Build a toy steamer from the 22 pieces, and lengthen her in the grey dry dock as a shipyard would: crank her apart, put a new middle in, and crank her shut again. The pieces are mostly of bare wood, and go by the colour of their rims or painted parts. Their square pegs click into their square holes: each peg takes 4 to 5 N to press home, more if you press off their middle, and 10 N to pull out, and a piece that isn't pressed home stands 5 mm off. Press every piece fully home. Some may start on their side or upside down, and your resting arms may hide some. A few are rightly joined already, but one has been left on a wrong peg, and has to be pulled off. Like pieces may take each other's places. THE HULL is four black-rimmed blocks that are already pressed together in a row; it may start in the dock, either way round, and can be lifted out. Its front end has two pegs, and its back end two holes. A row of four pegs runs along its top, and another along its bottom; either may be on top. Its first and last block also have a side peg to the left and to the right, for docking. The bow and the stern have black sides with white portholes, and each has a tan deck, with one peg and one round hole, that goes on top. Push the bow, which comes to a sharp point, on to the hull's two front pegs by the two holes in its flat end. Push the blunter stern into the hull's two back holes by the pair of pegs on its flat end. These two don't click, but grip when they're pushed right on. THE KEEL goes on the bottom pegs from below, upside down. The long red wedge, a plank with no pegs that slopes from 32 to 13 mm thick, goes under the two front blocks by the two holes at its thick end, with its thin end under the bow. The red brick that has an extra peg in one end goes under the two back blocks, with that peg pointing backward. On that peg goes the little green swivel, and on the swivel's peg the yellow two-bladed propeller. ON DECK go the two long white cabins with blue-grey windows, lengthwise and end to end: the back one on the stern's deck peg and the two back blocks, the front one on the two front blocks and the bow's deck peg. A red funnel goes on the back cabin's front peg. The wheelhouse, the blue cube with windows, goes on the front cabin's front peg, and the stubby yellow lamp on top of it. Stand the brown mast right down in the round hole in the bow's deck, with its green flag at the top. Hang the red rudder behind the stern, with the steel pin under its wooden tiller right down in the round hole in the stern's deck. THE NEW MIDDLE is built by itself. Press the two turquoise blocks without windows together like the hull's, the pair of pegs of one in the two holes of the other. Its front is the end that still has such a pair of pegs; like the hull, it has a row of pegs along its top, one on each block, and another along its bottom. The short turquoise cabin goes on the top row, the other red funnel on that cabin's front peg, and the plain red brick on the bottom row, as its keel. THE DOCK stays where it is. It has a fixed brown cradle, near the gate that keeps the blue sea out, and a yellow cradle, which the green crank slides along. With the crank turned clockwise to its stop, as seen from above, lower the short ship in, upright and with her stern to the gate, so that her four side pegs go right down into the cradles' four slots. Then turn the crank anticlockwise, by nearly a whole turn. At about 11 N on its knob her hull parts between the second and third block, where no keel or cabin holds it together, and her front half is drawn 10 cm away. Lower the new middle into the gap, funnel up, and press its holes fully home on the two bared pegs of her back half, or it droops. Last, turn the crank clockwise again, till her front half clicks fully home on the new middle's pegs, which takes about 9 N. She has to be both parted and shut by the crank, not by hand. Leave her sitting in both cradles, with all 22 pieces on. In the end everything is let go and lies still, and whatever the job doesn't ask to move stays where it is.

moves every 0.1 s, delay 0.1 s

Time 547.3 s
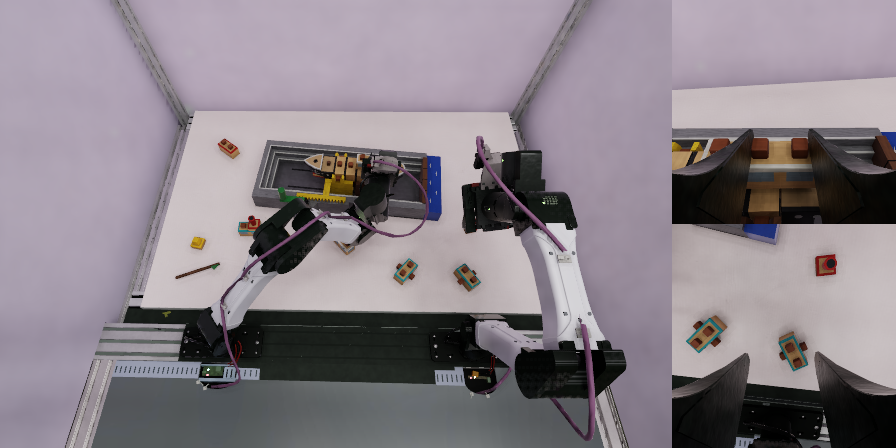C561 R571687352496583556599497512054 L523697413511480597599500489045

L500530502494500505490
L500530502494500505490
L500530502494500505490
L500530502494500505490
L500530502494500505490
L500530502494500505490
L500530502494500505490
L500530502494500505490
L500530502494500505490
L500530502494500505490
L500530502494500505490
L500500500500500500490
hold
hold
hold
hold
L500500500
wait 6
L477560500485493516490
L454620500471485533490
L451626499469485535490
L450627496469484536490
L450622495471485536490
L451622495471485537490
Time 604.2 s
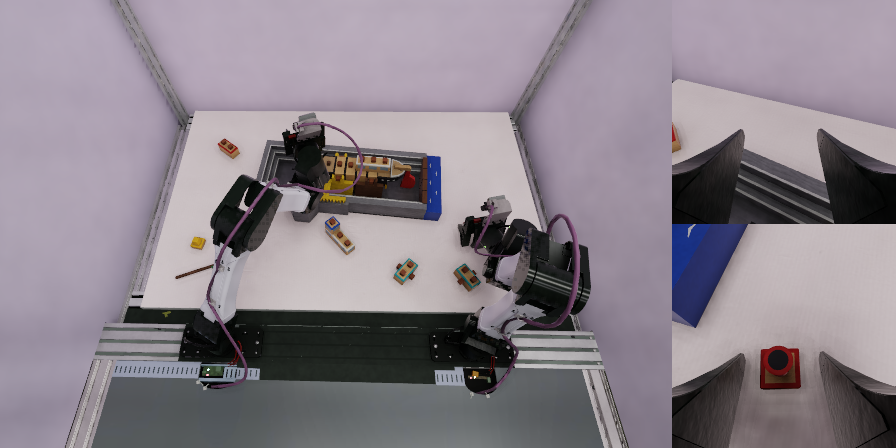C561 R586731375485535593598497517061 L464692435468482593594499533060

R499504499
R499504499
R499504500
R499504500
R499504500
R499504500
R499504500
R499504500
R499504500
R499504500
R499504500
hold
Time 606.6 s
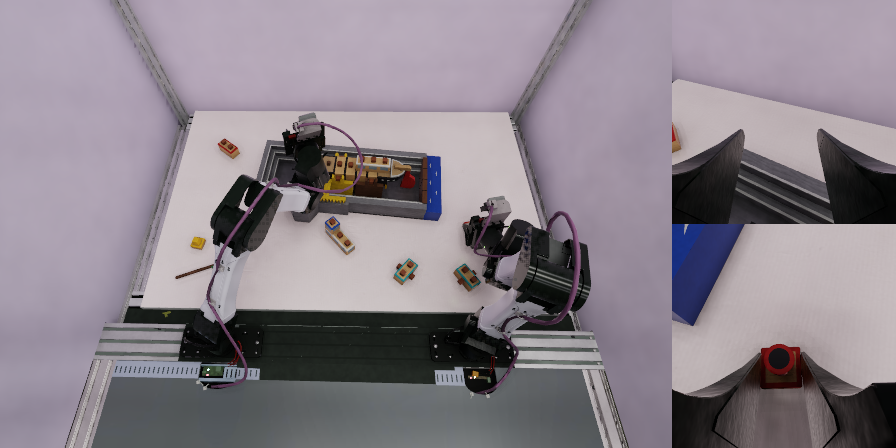C561 R586732375486535592599497516031 L464692435468482593594499533060

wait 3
R500493499
R500487499
R498473500
R496462502499498500490
R487454507498494500490
R478450513496489500490
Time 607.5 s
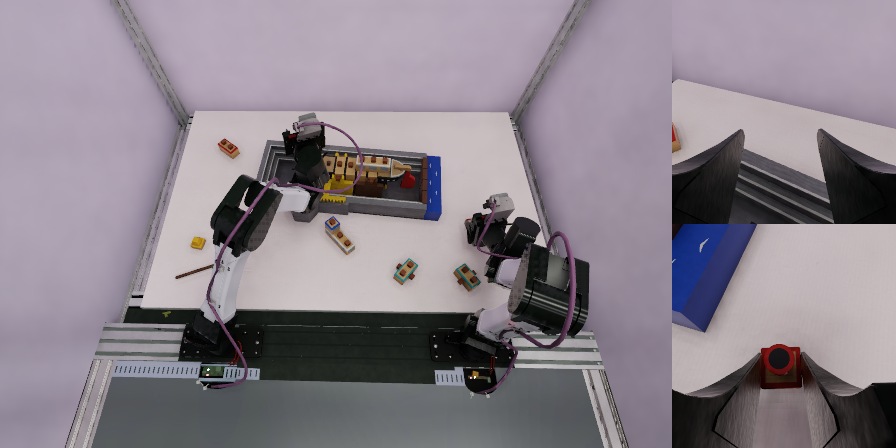C561 R586722376485532593598495517031 L464692435468482593594499533060

R464452516494483500490
R454457515491479499490
R446463515491476499490
R442466515491474498490
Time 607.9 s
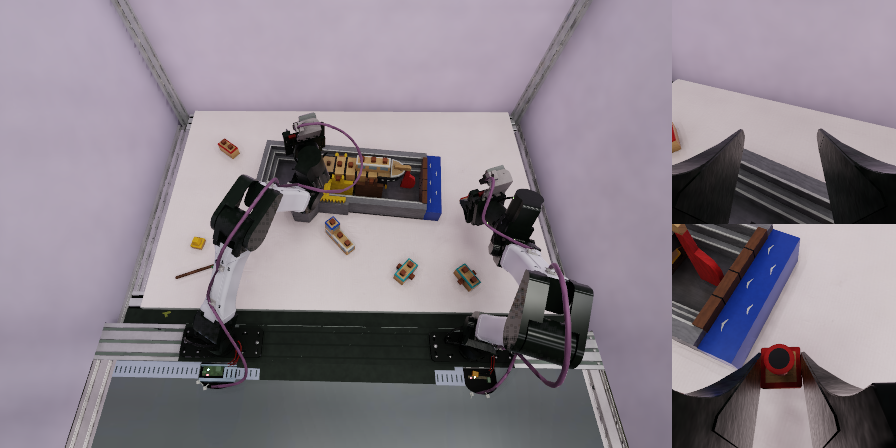C561 R574706384470534589594494533031 L464692435468482593594499533060

R446473513493474498490
R451482512493476498490
R459488508494479498490
R460487508495479499490
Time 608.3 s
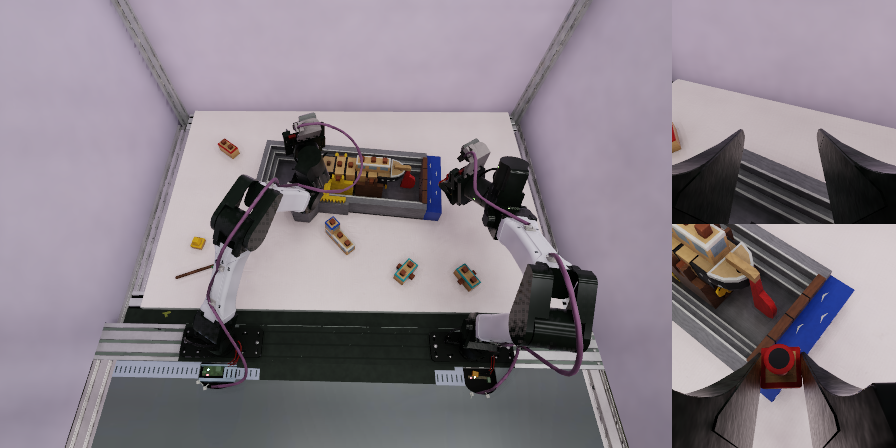C561 R559699389452538579584495554031 L464692435468482593594499533060

R458481511497478499490
R460479512499479499490
R458479511500478500490
R457480510500478500490
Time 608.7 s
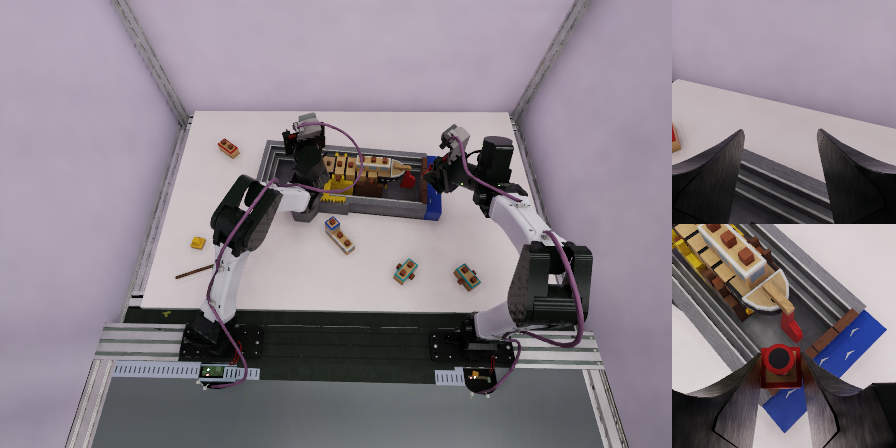C561 R548695395439540569574496568031 L464692435468482593594499533060

R460480509499479500490
R458479510500478500490
R458478508500477501490
R463481505500480501490
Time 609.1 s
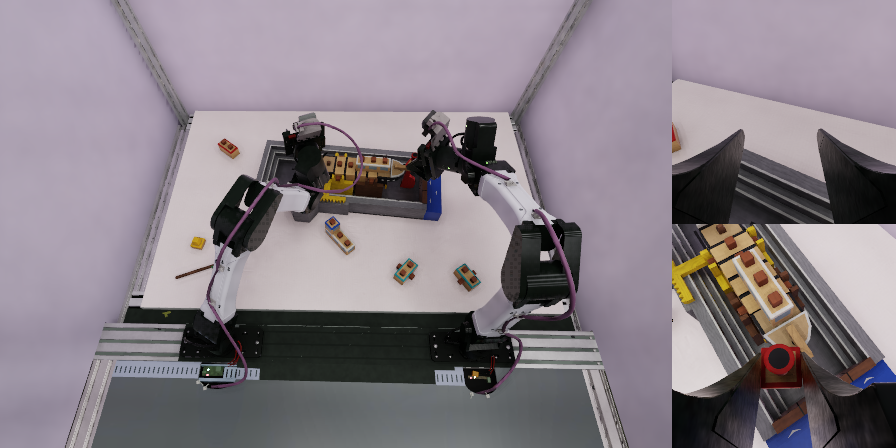C561 R536691401428540557561495579031 L464692435468482593594499533060

R461484505499479501490
R459486505499478501490
R466487503499481502490
R464492503499480502490
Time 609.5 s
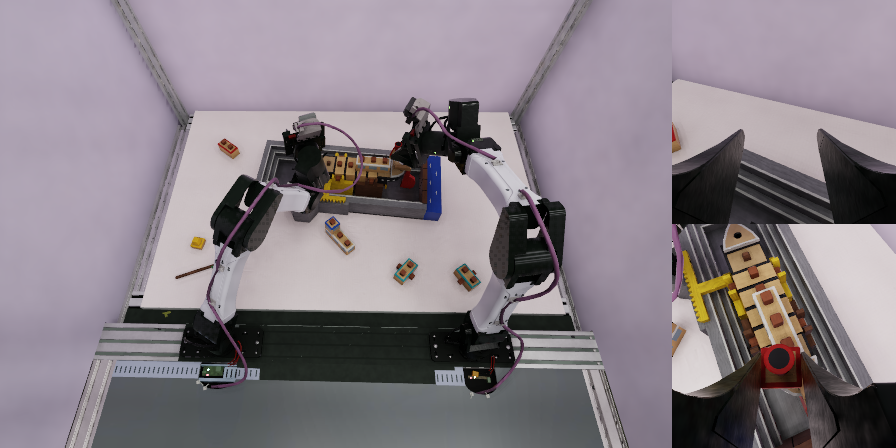C561 R525688406420539545546495588031 L464692435468482593594499533060

R465496500498480502490
R469494502499482503490
R470496499499483503490
R475498495499485503490
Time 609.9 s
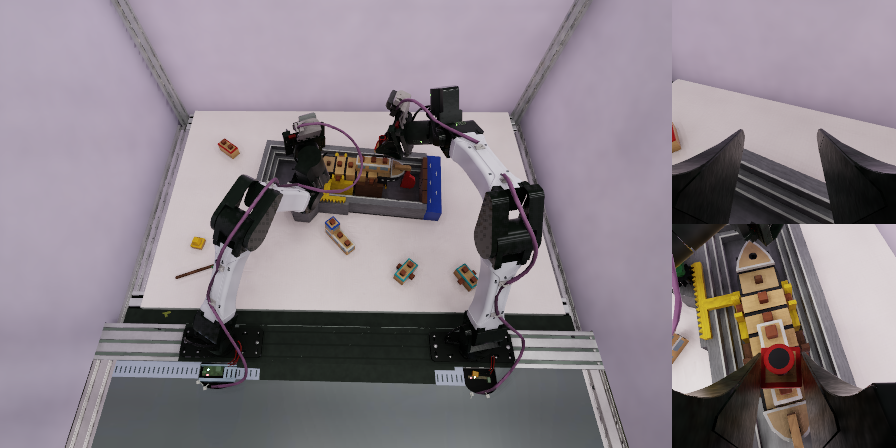C561 R516690410414539533534496594031 L464692435468482593594499533060

R478495496500486503490
R480494496500487503490
R484493494499489503490
R486493494499490503490
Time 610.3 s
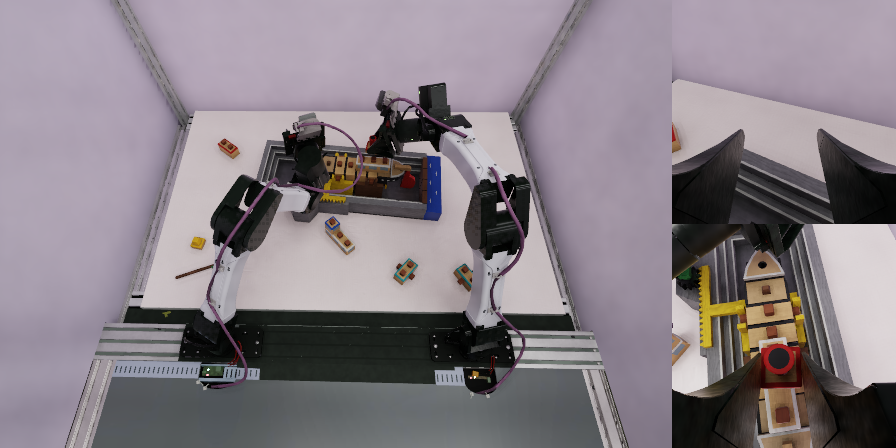C561 R511691412411538526526496596031 L464692435468482593594499533060

R488492493499491503490
R487492493500491503490
R487493493499491503490
R488493493499491502490
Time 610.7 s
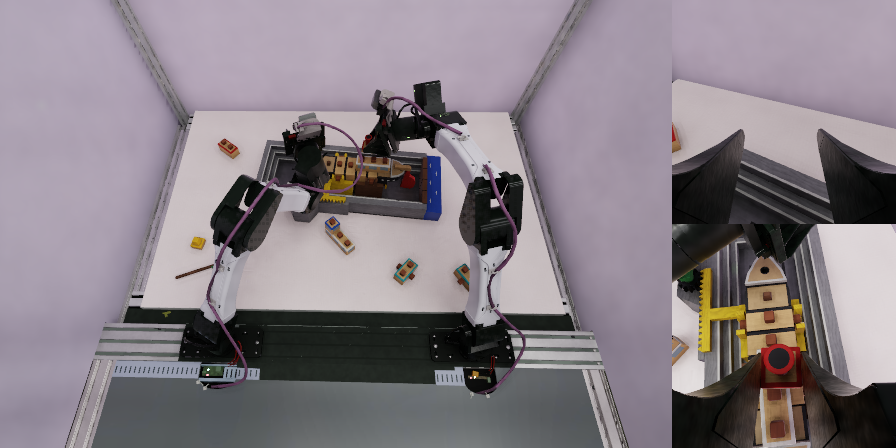C561 R509692413410538523523496597031 L464692435468482593594499533060

R490492493499492502490
R492492491499493502490
R494492489499494503490
R495491490499494503490
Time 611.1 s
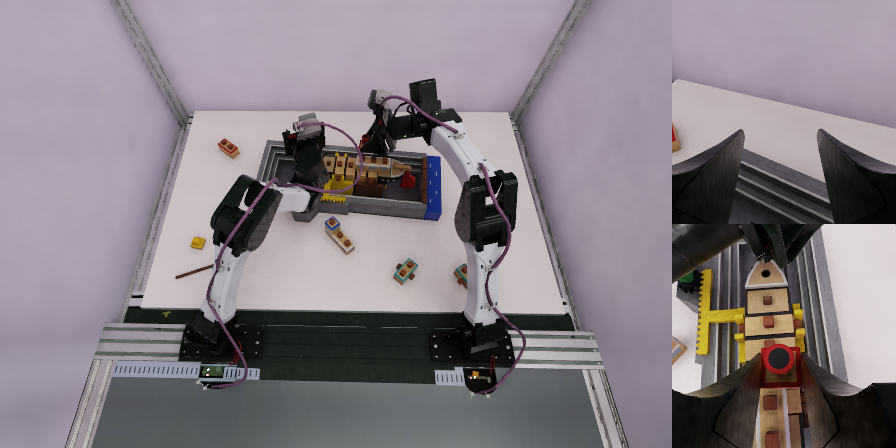C561 R507692413410538520520496598031 L464692435468482593594499533060

R495491490499494503490
R495491491499495503490
R495491491499495502490
R495491491499495502490
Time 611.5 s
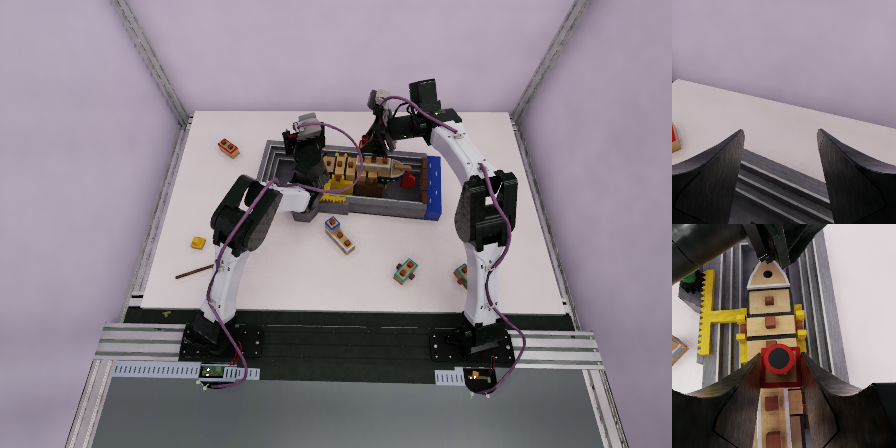C561 R507692413409537520520496598031 L464692435468482593594499533060

R495491491499495502490
R496491492499495502490
R496491492499495503490
R496492492500496502490
